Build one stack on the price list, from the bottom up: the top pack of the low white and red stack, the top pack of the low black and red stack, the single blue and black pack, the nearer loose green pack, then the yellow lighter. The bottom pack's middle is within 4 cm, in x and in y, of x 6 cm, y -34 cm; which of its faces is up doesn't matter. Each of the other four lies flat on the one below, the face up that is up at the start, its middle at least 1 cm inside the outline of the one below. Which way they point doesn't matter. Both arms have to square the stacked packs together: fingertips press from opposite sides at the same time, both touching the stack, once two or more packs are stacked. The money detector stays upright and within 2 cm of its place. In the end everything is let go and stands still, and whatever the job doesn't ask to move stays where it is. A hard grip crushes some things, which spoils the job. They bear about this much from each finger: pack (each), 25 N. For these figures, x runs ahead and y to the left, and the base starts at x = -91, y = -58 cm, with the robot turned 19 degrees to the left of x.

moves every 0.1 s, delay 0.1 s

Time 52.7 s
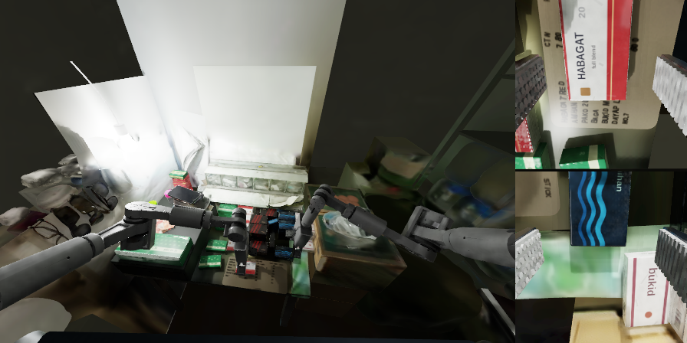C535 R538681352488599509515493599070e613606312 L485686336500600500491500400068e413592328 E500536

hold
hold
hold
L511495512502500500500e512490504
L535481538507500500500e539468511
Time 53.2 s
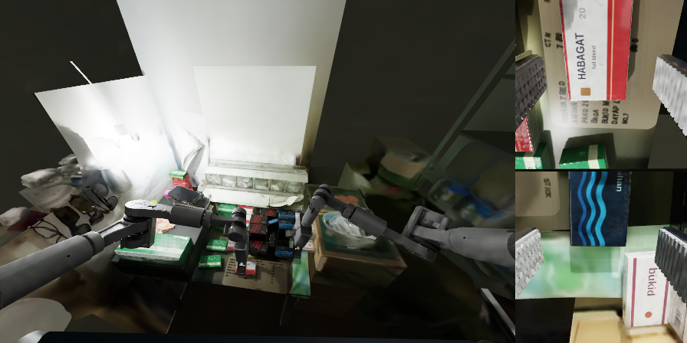C535 R538681352488599509515493599070e613606312 L485686338499600501492501400068e417587329 E500536

L552465559512501500500e557452511
L543466551511501499500e546459506
L521481524506500499500e521480502
L504496505
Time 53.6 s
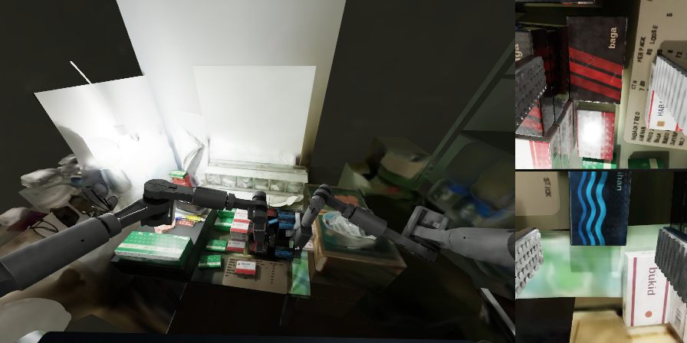C535 R539682352488599509515493599070e613606312 L503674357502599514491514401068e431575332 E500536

hold
hold
hold
L497505498
L495510496
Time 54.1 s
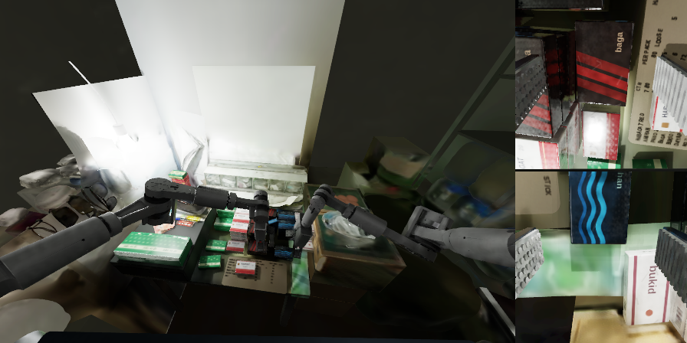C535 R539682352488599509515493599070e613606312 L503675356501599514491514401068e432575332 E500536

L496510495
L496510496501501500500
L495512497
L494513496
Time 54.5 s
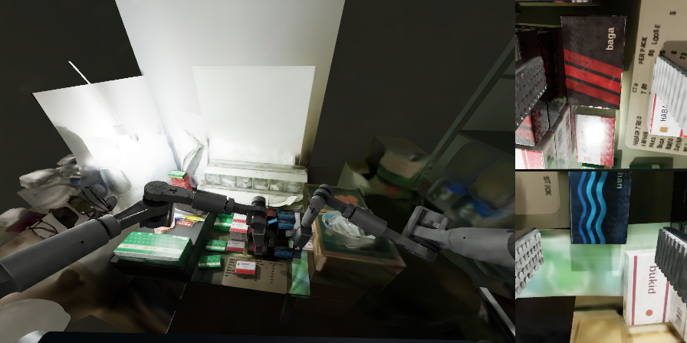C535 R539681352488599509515493599070e613606312 L501680354502599515490515402068e430578332 E500536

L495513496
L496512496e499501500
L497513498e500500500
L497514501501501500500
